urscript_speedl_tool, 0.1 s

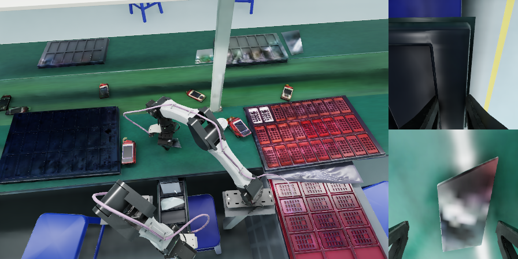R -135 908 494, 0 99 -16, 11 16 98, 89. L -94 993 47, 0 100 0, 12 0 -99, 26. Camera 938, -1 85 53, 100 1 0

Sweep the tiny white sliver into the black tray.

speedl(in_tool([0.003, -0.071, 0.003, -0.03, 0.03, -0.03]), a=5) # right
rq_move(0) # right
speedl(in_tool([0.000, 0.000, 0.000, 0.00, 0.00, 0.00]), a=5) # left
rq_move(255) # left
